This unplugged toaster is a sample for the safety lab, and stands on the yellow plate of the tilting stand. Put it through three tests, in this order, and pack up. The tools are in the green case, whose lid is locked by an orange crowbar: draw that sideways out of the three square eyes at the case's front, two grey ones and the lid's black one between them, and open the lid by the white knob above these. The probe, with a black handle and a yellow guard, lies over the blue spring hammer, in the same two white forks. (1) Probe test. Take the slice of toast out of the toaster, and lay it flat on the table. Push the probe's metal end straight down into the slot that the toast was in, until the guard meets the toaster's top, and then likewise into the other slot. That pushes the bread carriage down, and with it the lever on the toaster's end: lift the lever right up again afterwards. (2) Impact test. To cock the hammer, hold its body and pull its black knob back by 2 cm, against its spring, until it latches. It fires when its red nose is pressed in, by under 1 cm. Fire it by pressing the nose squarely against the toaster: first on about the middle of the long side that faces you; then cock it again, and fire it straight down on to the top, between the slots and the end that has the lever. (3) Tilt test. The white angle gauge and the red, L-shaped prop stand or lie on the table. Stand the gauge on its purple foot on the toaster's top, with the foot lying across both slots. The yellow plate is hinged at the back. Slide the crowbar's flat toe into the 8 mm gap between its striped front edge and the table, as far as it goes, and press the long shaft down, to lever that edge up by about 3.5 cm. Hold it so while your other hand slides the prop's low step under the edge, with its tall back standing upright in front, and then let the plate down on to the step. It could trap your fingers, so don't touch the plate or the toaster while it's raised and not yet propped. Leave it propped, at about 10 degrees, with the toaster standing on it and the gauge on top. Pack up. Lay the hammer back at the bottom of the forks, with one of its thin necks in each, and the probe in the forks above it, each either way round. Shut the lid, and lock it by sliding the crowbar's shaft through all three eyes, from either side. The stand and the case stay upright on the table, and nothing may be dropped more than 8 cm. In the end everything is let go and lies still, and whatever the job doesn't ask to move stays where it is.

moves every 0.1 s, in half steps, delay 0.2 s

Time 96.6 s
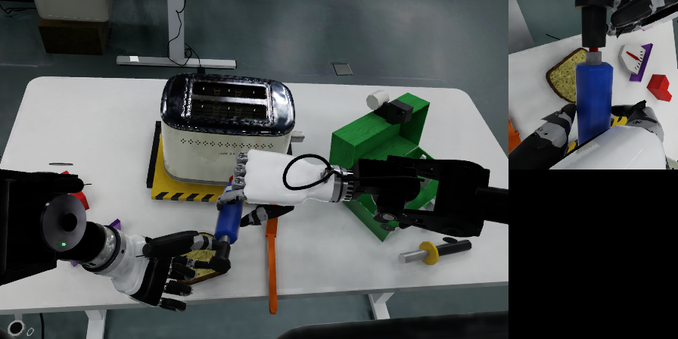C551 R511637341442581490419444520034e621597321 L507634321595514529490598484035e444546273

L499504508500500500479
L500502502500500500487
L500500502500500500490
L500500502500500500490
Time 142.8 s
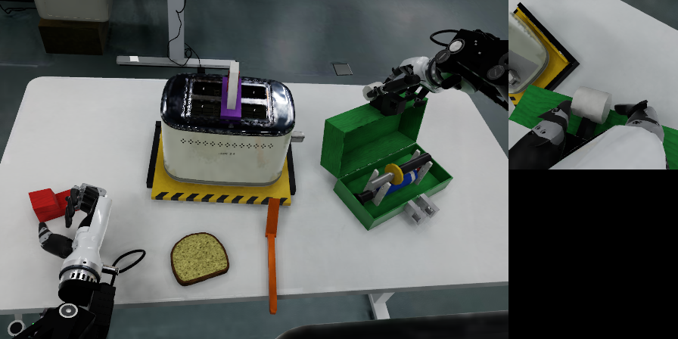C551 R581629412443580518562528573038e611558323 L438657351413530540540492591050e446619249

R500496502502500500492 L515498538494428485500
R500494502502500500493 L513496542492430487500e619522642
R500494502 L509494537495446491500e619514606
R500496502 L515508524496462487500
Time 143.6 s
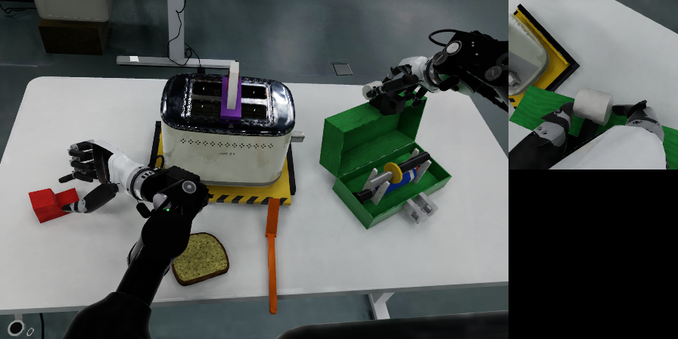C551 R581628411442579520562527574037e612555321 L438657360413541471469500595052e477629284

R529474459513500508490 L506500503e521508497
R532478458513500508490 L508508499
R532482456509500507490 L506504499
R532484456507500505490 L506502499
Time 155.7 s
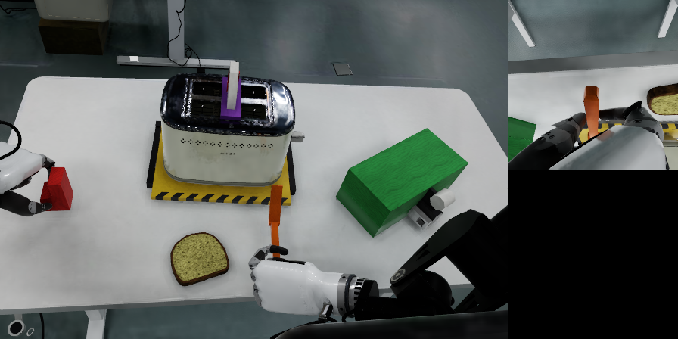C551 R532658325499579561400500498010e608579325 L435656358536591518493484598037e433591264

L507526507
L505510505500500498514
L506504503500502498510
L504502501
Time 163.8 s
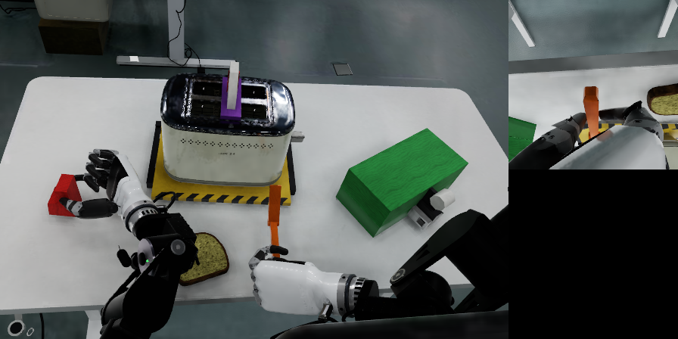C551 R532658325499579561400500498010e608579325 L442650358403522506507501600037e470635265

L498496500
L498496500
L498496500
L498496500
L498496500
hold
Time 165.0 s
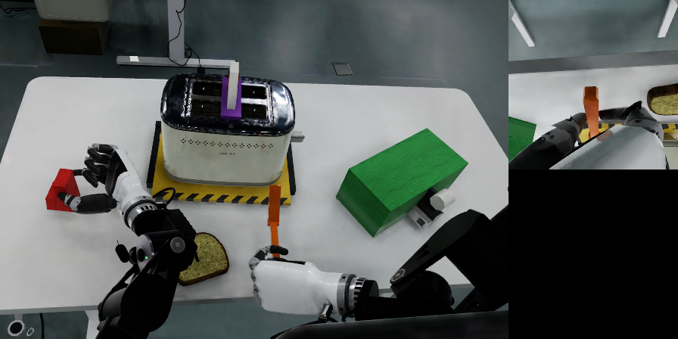C551 R532658324500582557400501499010e609577325 L443648359403521511511499599037e467634261

R489438525444522497493 L567494482504568502490
R489428541446530497493 L574496471500572502490
R490428547448538495493 L577492466498572502490
R487452539446526509493 L577492468496572499490
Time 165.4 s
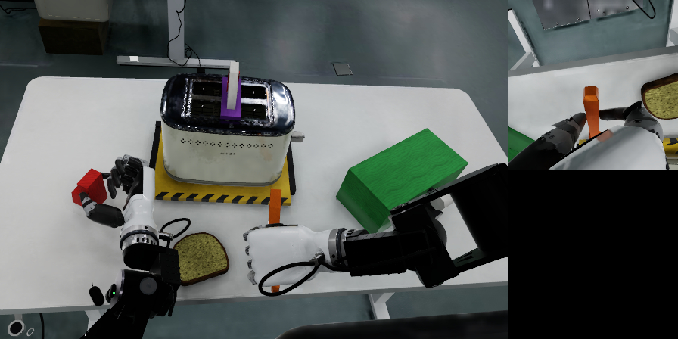C551 R529647327508597521401506513010e614570325 L457647357419520555555497583037e456629247

R485476534444512525493 L576494471496572499490
R494502528445508523493 L573500481498572502490
R495510522447504519493 L570510491500572502490
R497520508468502510493 L560524506501566504490
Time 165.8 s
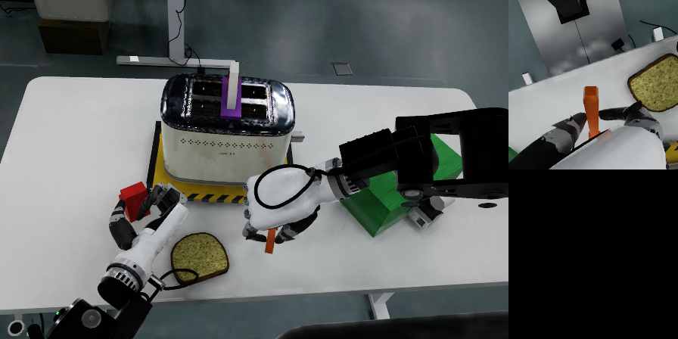C551 R527640333498598479403503522010e617571325 L476646351461522589591497541037e444618241

R498526504492502503493 L555532515501560506490
R497514496 L528528516501532504490
R498506498 L502520512502506500490
L504512502e498496512
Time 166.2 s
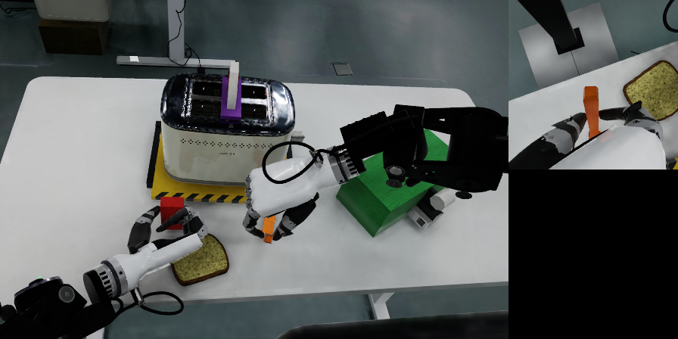C551 R526643334493594466403501523010e617577325 L487652352498521598600501502037e440613248

L502502502e495492509
L499496504
L499496504
L500496502
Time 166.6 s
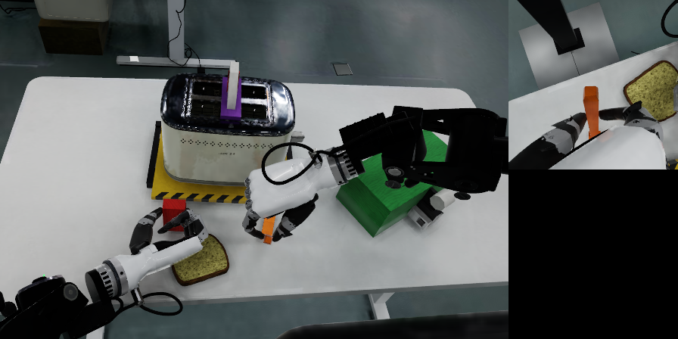C551 R526643334493594466403501523010e617577325 L487654352499521598600500501037e440613250

L498498502
L498498502
L500498502
L498498504
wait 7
R500504500
R500506500500502502493
R500508498
R502506498
R502508502500502502493
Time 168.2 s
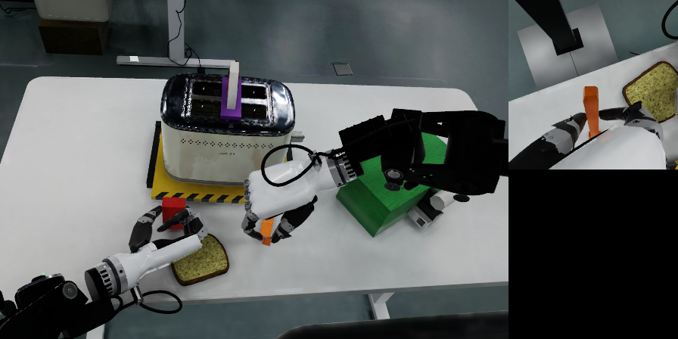C551 R526644334492594466403500523010e617578325 L487654352499521598600500501037e440613251

R502508502
R504510502
R500500500
R500500500
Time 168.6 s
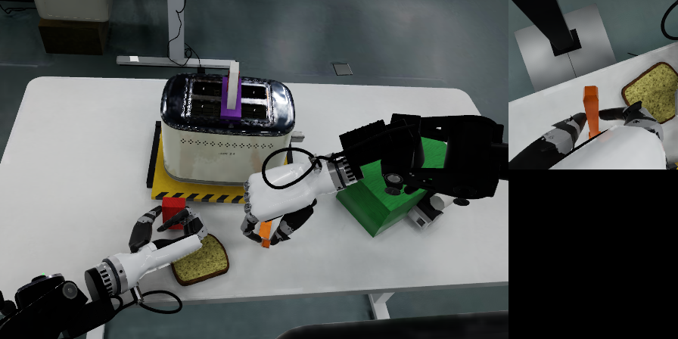C551 R525645334490594466403498523010e617579325 L487654352499521598600500501037e440613251

hold
hold
R501500504500500502493
R501500506
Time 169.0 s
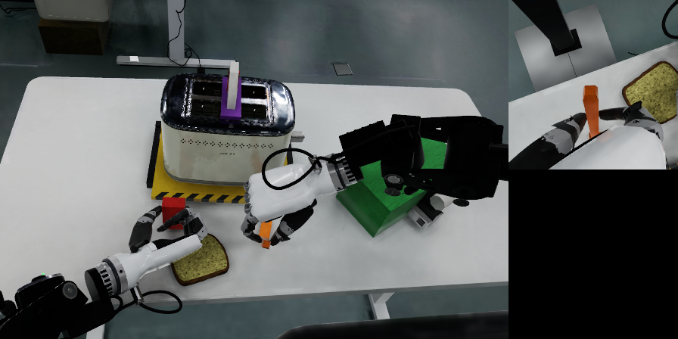C551 R526645334491594466403499523010e617579325 L487654352499521598600500501037e440613251

R503500508
R503500510
R501500506
R501502504
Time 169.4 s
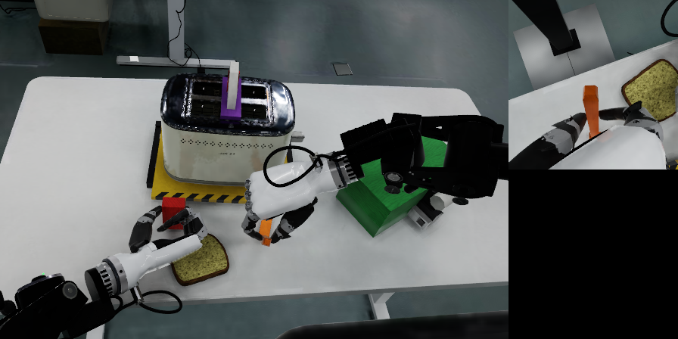C551 R526645335490594466403498524010e617579325 L487654352499521598600500501037e440613251

R503502506
R503500508
R503500508502502502493
R501502506
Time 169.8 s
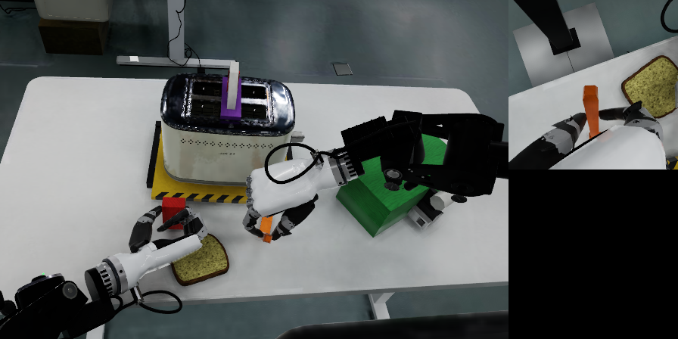C551 R526645336490593466403498524010e617580325 L487654352499521598600500501037e440613251

R503502506
R505500511
R505500511
R503500510
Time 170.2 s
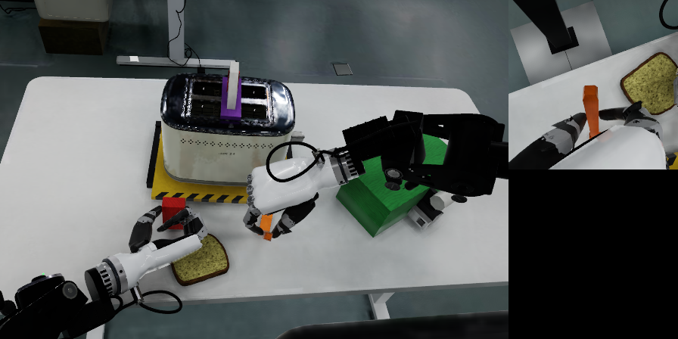C551 R526645338489594467403497524010e617580325 L487654352499521598600500501037e440613251

R501500506
R501502504
R501502506
R503502508
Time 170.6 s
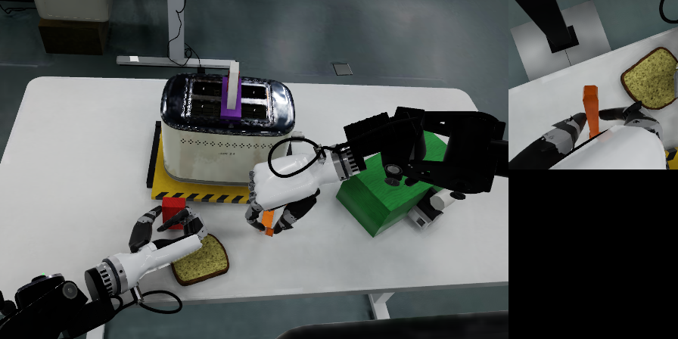C551 R527645339489594467403497524010e617580325 L487654352499521598600500501037e440613251

R503502506e496490501
R503502506e496488501
R501500510504500499493
R501500510
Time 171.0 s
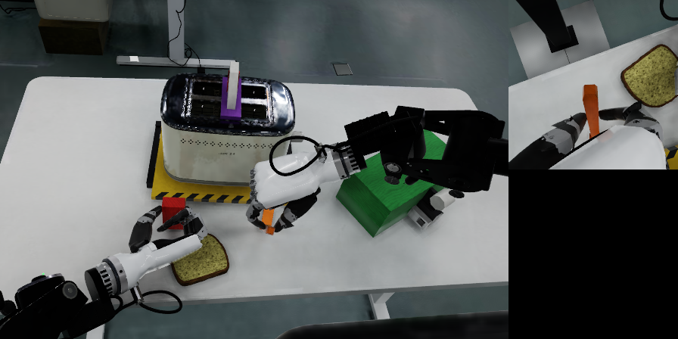C551 R528646341489594467403497524010e617579325 L487654352499521598600500501037e440613251

R501500508
R501500508
R501500508
R501500508
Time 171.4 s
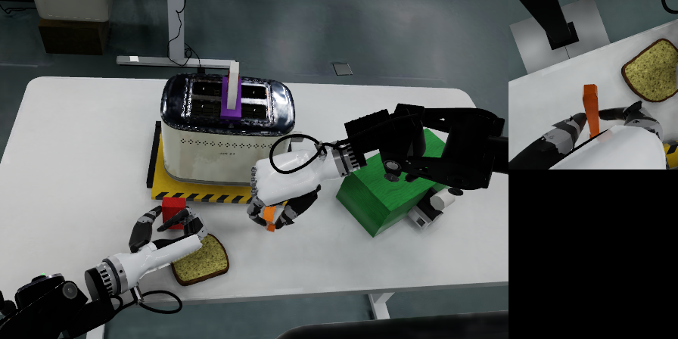C551 R528646342489594468403497524010e616579325 L487654352499521598600500501037e440613251

R501500508
R501502508504500501493
R501502510
R502500514
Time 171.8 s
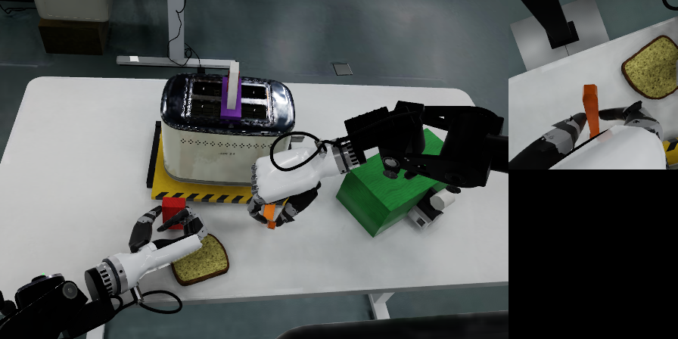C551 R528646343489594468403497524010e615579325 L487654352499521598600500501037e440613251

R500500500500500500493
R500500500
hold
hold
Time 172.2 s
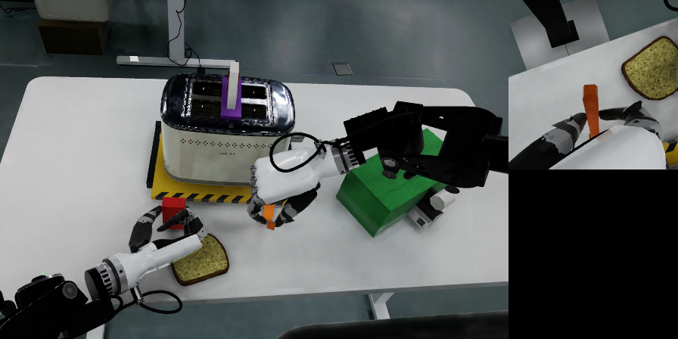C551 R528646343489594468403497523010e615579325 L487654352499521598600500501037e440613251

hold
R502504498504500499493
R501506494508502497493
R500512488517504494493
R500518482523502493493
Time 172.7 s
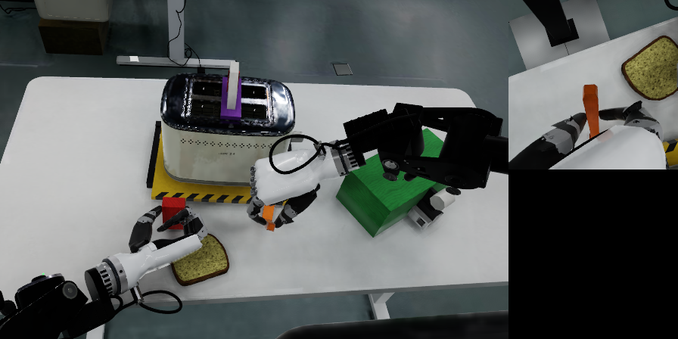C551 R527647342490595471403497524010e616578325 L487654352499521598600500502037e440613251

R501520480525500491493
R501522478525500491493
R503524478525500491493
R505526478525498491493
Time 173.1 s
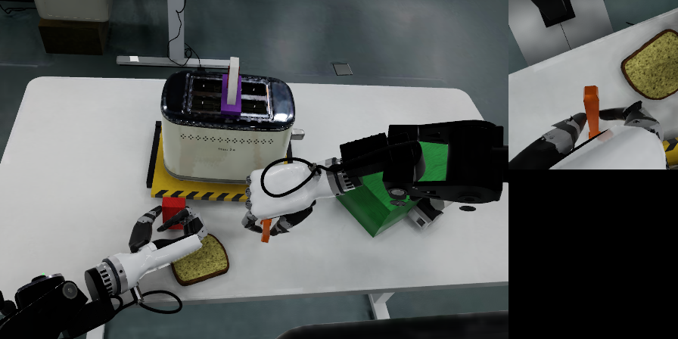C551 R526650339493599490403496525010e617576325 L487654352499521598600500502037e440613251

R505528480525498491493
R503528480525500491493
R503530480525500491493
R504530482525498491493
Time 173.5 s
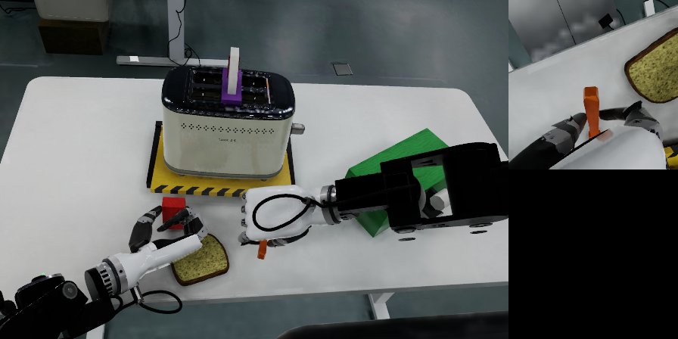C551 R525654336497599510403495524010e615576325 L487654352499521598600500502037e440613251

R504526486517498492493
R504522488511500493493
R505516491505500495493
R505512493
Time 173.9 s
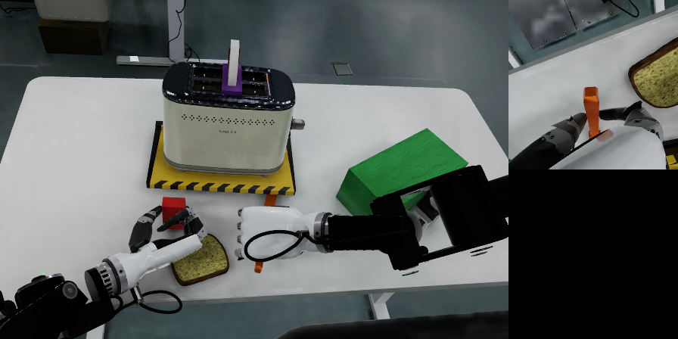C551 R525657334500597524403494523010e611577325 L487654352499521598600500502037e440613251

R507510495
R507510495e504510501
R507510495e504510501
R507510495
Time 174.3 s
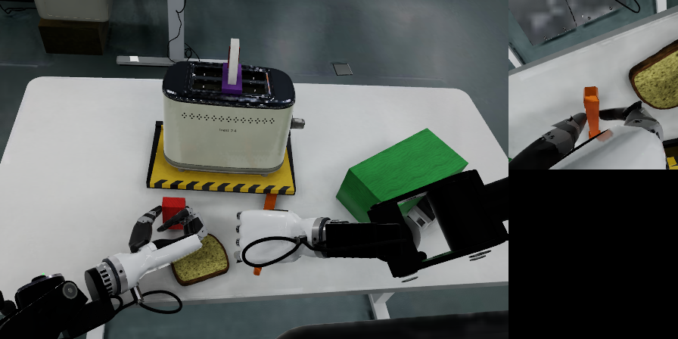C551 R525657334501597525403495523010e611578325 L487654352499521598600500502037e440613251

R507508495
R505508495
R505508495 L501502508502502498490
R507508495 L502506516504504497490
R507508495 L503508527
